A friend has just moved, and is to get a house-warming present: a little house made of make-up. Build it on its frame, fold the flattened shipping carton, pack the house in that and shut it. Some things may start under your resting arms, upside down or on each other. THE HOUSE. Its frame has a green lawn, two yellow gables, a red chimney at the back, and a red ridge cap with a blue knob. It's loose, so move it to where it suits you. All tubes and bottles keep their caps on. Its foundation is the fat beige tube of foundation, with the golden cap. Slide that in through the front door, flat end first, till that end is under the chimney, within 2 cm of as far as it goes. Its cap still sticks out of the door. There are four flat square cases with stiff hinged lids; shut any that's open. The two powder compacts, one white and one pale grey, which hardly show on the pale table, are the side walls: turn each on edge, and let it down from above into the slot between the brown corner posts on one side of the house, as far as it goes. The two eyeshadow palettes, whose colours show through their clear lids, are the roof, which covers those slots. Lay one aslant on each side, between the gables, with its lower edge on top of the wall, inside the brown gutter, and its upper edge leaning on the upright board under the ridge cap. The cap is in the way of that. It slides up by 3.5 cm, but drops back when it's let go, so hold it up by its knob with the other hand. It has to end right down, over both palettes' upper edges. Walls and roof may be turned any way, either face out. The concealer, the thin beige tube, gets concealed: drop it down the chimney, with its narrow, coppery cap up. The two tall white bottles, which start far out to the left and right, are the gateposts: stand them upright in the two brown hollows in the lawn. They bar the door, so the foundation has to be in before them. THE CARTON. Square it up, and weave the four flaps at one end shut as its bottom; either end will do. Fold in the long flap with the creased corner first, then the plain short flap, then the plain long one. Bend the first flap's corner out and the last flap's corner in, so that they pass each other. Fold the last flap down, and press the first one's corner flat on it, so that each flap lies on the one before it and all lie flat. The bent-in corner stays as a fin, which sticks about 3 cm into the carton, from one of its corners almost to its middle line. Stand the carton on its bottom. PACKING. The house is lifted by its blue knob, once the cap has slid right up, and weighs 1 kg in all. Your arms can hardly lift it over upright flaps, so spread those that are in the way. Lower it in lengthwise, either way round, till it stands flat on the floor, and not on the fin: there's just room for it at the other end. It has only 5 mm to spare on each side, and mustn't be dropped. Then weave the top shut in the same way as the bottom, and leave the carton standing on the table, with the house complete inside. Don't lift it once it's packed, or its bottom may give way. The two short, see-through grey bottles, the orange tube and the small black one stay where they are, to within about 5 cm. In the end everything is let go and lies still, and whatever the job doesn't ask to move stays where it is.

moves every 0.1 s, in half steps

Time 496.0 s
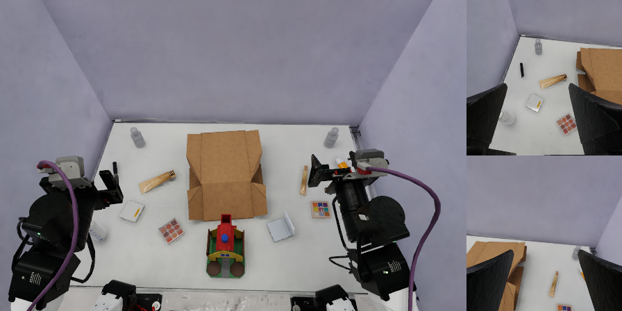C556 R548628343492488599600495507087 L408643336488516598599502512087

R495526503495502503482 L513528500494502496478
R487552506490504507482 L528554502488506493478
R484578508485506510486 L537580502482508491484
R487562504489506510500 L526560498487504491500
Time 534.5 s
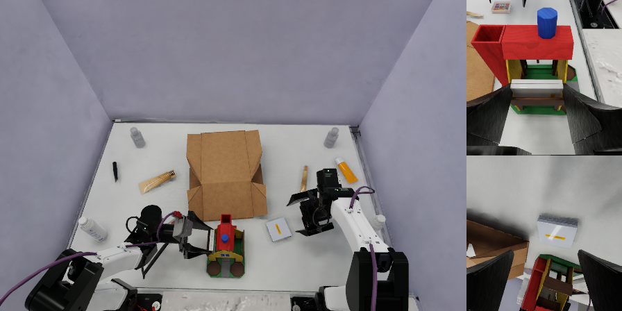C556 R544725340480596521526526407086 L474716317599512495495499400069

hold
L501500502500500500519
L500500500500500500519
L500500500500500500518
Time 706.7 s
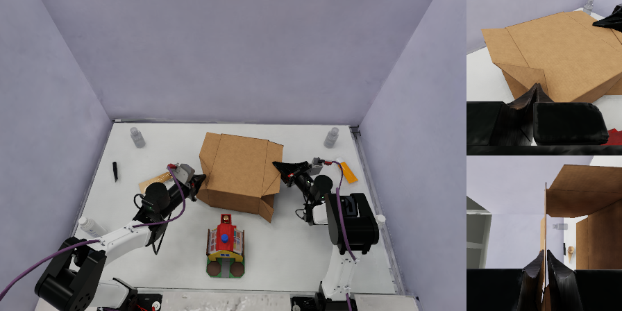C556 R529706387448496585500600504003 L468698367565504576576501435000

R491506495498490501498 L515512513
R491506495498490501498 L512510510
R488504495498490501498 L508506507
R488504493498490501498 L508506507
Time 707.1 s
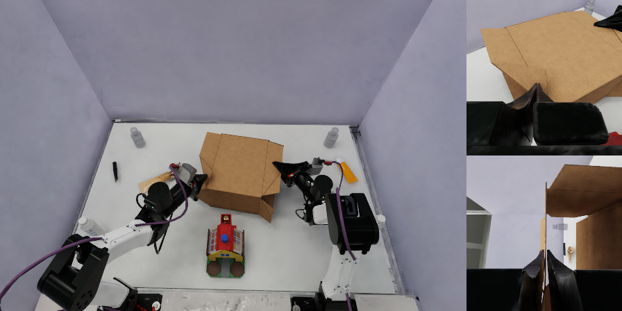C556 R529706387448497585500600504003 L469698368564504576576501436000

R486504494498490501498 L508506507
R488504495498490501498 L508506507
R491508495496492500498 L506498508499500498500
R495512498494494501498 L505490511501498497500
R495512498494494501498 L495482507
R494512496496492500498 L484478504
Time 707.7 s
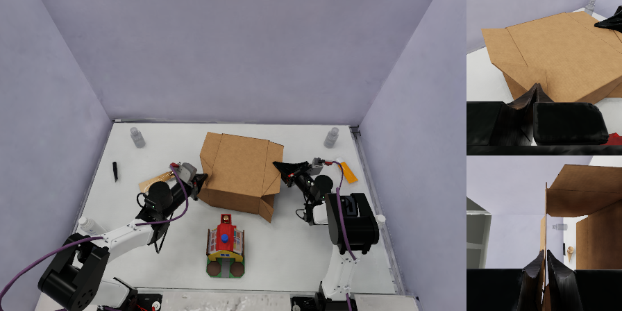C556 R529706387448497585500600504003 L469698368564504577577500436000

R492512497496492500498 L479476502
R492512497496492500498 L479472497
R489512496496492500498 L476468496
R489512496496492500498 L478470495
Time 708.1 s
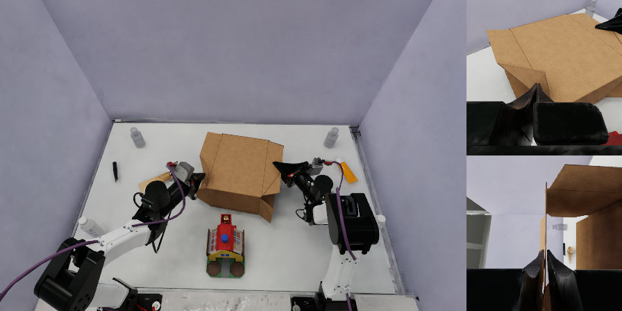C556 R529706387448497585500600504003 L467696368564504577577500436000

R489512496496492500498 L479474493
R491512495496492500498 L479478493
R492512497496492500498 L480480492
R492512497496492500498 L484484495
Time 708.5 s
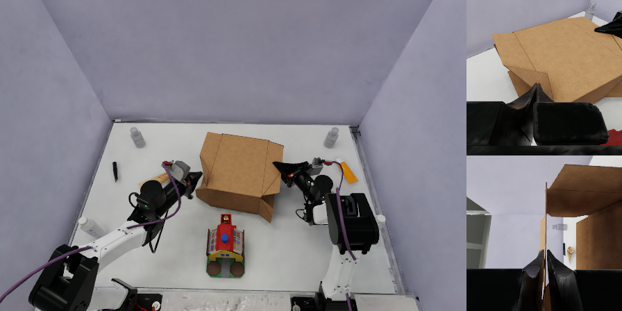C556 R529706387448497585500600504003 L465693367564503577577500436000

R491512495496492500498 L489490496
R489512496496492500498 L490494498
R489512496496492500498 L490494498
R489512496496492500498 L491492500
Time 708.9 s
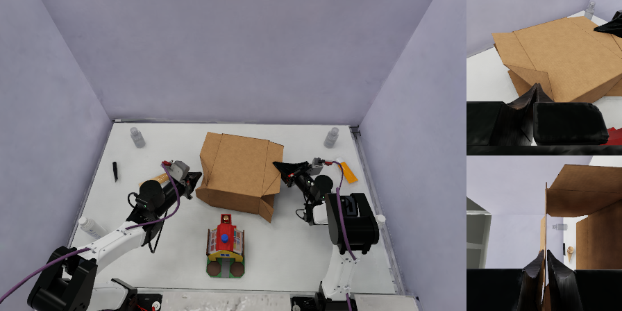C556 R529706387448497585500600504003 L465693367564504577577500436000

R491512495496492500498 L491492500
R491512495496492500498 L491492500
R491512495496492500498 L491490500
R491512495496492500498 L491492500
R489512496496492500498 L491492500
R491512495496492500498 L491492500
R491512495496492500498 L491492500
R492510497496492500498 L491490500
R491510495496492500498 L493492499
R491512495496492500498 L495492498
R491512495496494500498 L499496498
